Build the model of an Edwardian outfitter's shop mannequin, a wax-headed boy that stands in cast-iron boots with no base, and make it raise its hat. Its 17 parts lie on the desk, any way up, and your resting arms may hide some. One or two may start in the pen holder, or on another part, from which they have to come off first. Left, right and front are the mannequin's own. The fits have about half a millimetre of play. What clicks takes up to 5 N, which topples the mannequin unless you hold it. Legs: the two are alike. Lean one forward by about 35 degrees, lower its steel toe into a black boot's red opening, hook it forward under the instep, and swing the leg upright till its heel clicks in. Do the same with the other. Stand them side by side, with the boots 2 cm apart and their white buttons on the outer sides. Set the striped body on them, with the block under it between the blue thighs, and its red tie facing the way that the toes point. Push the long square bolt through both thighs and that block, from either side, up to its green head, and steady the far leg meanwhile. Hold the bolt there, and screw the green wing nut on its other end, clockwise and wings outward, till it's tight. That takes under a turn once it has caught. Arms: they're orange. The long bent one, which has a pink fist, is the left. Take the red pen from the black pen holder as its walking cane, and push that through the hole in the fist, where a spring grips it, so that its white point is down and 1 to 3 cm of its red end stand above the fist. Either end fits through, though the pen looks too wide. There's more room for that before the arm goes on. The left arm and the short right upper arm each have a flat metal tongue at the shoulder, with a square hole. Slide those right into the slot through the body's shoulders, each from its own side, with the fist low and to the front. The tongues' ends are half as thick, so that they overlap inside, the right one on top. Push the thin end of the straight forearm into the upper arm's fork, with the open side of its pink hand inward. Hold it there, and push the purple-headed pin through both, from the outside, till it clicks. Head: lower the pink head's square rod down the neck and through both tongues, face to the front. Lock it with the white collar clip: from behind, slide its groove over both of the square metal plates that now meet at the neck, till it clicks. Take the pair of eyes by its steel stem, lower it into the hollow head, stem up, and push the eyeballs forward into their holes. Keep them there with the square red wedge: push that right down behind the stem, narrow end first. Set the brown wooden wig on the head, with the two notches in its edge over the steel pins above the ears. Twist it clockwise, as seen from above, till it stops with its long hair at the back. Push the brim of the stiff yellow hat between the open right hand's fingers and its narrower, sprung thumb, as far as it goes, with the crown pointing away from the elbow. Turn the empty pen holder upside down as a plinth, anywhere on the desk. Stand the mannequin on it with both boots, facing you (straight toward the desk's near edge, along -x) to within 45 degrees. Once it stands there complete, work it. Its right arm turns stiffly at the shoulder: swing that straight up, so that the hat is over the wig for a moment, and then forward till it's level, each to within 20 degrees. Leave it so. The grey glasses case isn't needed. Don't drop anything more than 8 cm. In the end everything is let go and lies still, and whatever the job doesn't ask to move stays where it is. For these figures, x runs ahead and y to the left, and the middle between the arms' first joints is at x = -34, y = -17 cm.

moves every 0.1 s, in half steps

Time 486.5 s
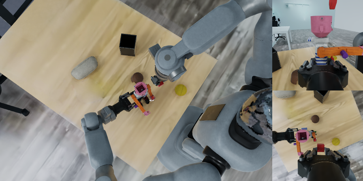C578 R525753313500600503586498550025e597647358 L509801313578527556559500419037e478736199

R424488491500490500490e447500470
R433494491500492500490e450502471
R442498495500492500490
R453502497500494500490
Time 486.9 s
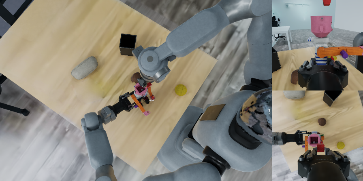C578 R513753311500600503583499556025e588648353 L509801313578527556559500419037e478736199

R461502497500496500490
R470500497500496500490
R477500499
R485506500
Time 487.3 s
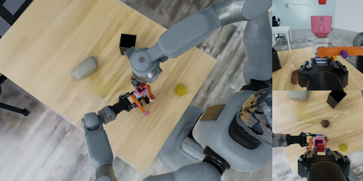C578 R507753311500600503582499557025e583650352 L509801313578527556559500419037e478736199

R494512500
R498514499
R498512499500498500490
R498512501e491514511
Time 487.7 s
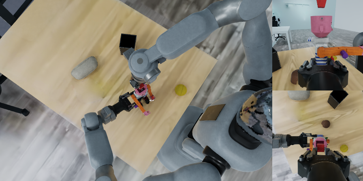C578 R506755311500600503582499558025e581651352 L509801313578527556559500419037e478736199

R498514501e489516514
R501508498
hold
hold
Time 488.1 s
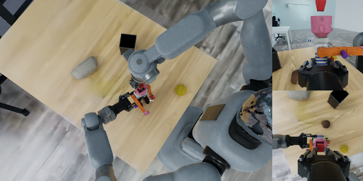C578 R505757311500600503582499558025e580652353 L509801313578527556559500419037e478736199

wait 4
R500504500
R499510502
R499510502498500499490
R501512504
R500514506
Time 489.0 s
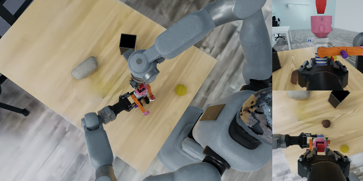C578 R505759311500600502581499558025e580653354 L509801313578527556559500419037e478736199

R499512504498500499490e494516516
R501506502e496514514
hold
hold
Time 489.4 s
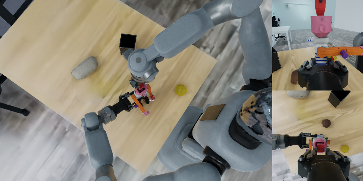C578 R506760312501600501581499558025e579655356 L509801313578527556559500419037e478736199

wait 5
R500508500
R501516502
R501522502
R502522501
R502520501
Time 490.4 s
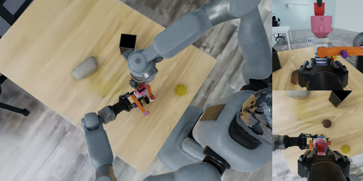C578 R505763312500600500581500558025e578657357 L509801313578527556559500419037e478736199

R502518501
R502518501e493516512
R502518499e492518515
R503514497
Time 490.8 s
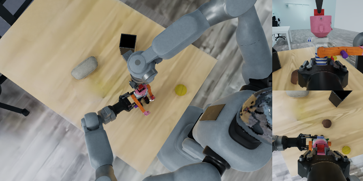C578 R505766312501600501581499558025e577659358 L509801313578527556559500419037e478736199

R504506499
hold
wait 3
R500508500
R500514500
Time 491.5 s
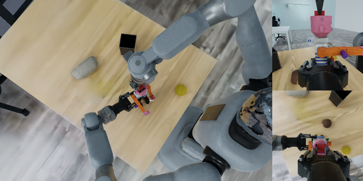C578 R505767312500600500581499558025e576659359 L509801313578527556559500419037e478736199

R500514500
R502514501
R501516502
R502518501e493518512
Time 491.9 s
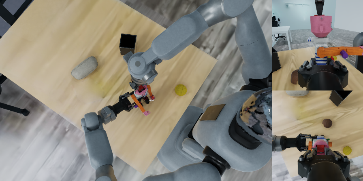C578 R505769312500600500581500558025e576661359 L509801313578527556559500419037e478736199

R502512501e494518514
R502504499
hold
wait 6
R502502499500500500514
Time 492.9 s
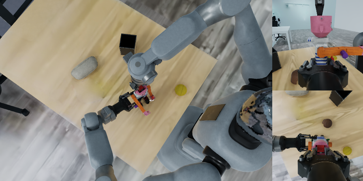C578 R505770312500600501581499558025e575662361 L509801313578527556559500419037e478736199

R502502499500500500506
hold
hold
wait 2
R499480502
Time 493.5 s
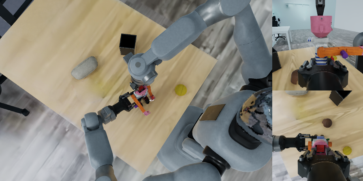C578 R506770312501600501581499558030e576663361 L509801313578527556559500419037e478736199

R499462502
R499468530490506503500
R498486557481510506500
R503500564480512504500
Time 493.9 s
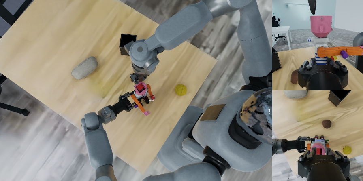C578 R505766319498600493584505555030e583664368 L509801313578527556559500419037e478736199

R504522555480512502500
R501538552478512503500
R505548557478514503500e539538547
R504554547478514504500e532536538
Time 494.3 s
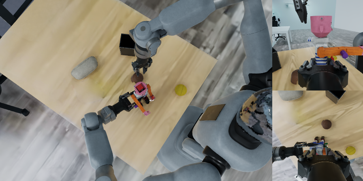C578 R505773329494597478587516546030e590672378 L509801313578527556559500419037e478736199

R503560543480514502500
R506566540479514500500
R501540525488510502500
R501542523490512501500
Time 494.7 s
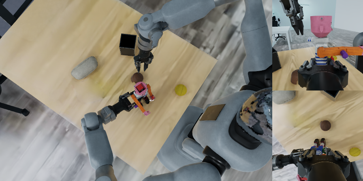C578 R506783335490594467591522536030e595680384 L509801313578527556559500419037e478736199

R496552522484514503500
R505570532482516501500
R503546522488512502500e508522512
R501544518489512499500e502518508
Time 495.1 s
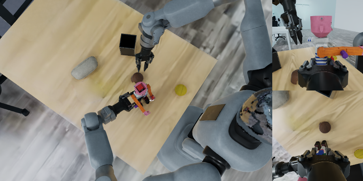C578 R506794339486590459593526525030e597687388 L509801313578527556559500419037e478736199

R498554521488514502500
R502572529485518500500
R506548521489512499500
R502544520490512501500
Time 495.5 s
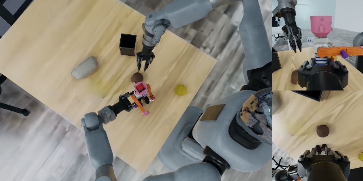C578 R506805343481586453595529514030e598694390 L509801313578527556559500419037e478736199

R496554522488516502500
R504566526489518499500e500536508
R503548518491514498500e497524503
R499536511494510500500
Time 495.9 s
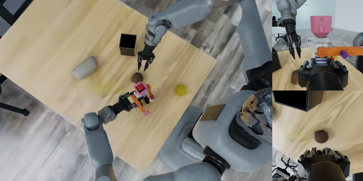C578 R506815346475583449595530502030e599700392 L509801313578527556559500419037e478736199

R494534508496508501500
R497534505496506499500
R499528504496506499500
R497520503
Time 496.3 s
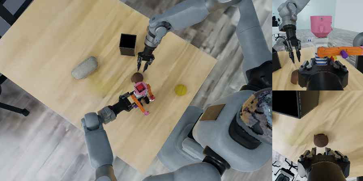C578 R505821347473581448595530497030e598704392 L509801313578527556559500419037e478736199

R499516502498504501500
R496514501
R498514501498502499500
R497514503
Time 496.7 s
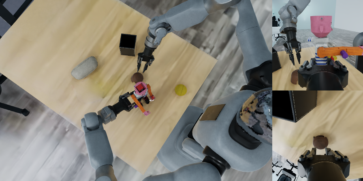C578 R505824348472580448595530494030e597706392 L509801313578527556559500419037e478736199

R497512503500502500500
R498508501
R500504500
hold
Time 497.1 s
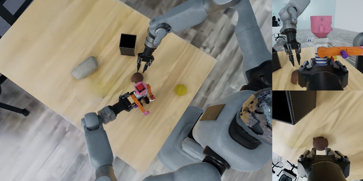C578 R505825348471580448595530494030e597707392 L509801313578527556559500419037e478736199

hold
hold
R500500500498502501540
R500500500498502501540
R500500500500500500540
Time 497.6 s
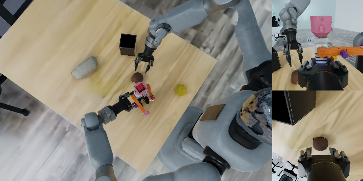C578 R505825348471580448595530493066e597707392 L509801313578527556559500419037e478736199

R498500501500500500524
R498498501500500500513
R500498500500500500505
hold
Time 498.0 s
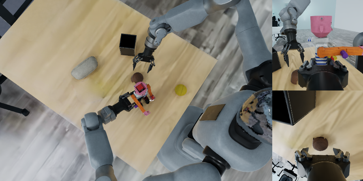C578 R505825348471580448595530493084e597708392 L509801313578527556559500419037e478736199

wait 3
R493518490497500503500
R490532480493502504500
R494530481494502502500
R492520486
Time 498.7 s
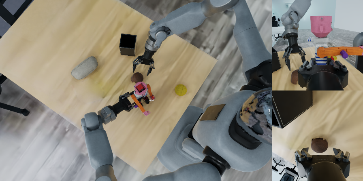C578 R504830345469578446595531491084e595711392 L509801313578527556559500419037e478736199

R487516485
R489520484
R492516488e474500491
R491510492e476494490
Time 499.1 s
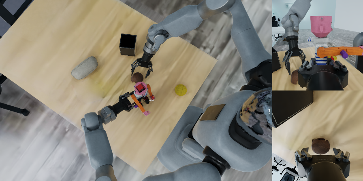C578 R502834342469578445595531491084e592713391 L509801313578527556559500419037e478736199

R496510495
R494510495
R496512493
R495512491
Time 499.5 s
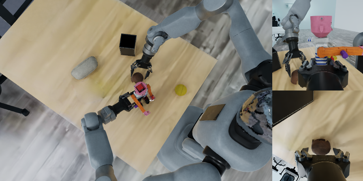C578 R501835341469578445595531491084e589713390 L509801313578527556559500419037e478736199

R496508493
R497504497
Re491494497
Re491492497
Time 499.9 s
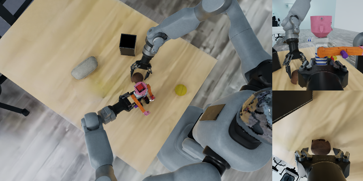C578 R501836340469578446595531491084e588713389 L509801313578527556559500419037e478736199

hold
hold
R498498501500500500460
R498498501500500500460
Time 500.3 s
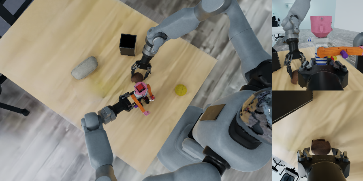C578 R501836341469578446595531491071e588713389 L509801313578527556559500419037e478736199

R498500501501500502460
R500500500500500500460
R502500499500500500460
R500500500500500500460
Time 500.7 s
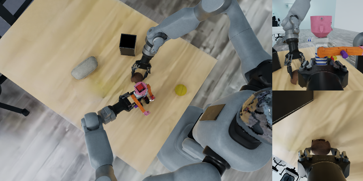C578 R500836341469578446594532491068e588712389 L509801313578527556559500419037e478736199

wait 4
R501482498
R501464498
R499426498499502498490
R499398498500506494490
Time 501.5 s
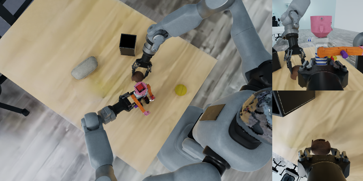C578 R501827341470579446595529489068e591706390 L509801313578527556559500419037e478736199

R494378495500508492490
R497374490500510492490
R497374490500510492490
R499374490500510492490e527420486
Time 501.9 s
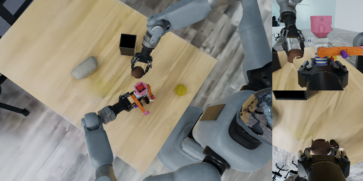C578 R501802339472581448596522481068e598691389 L509801313578527556559500419037e478736199

R498374492500510492490e526420482
R500378494501508489490
R499380490501508489490
R496376487502510491490
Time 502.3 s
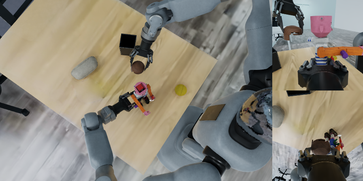C578 R501778338475583450596513474068e602677385 L509801313578527556559500419037e478736199

R499378475502510491490
R502382464502510491490
R506406436502508491490
R509430412501508489490
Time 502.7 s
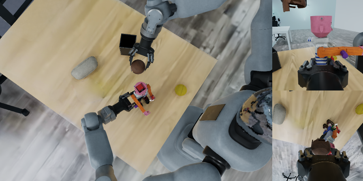C578 R502757329477585452594505465068e605666380 L509801313578527556559500419037e478736199

R515468410502506491490
R510490430503504495490
R513504446500502494490
R508502456499502496490
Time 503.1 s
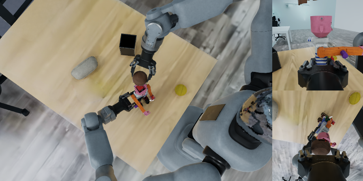C578 R504755316480586453592501462068e603662376 L509801313578527556559500419037e478736199

R504500465e491484484
R505500474501500498490e493484485
R504508486
R502512491
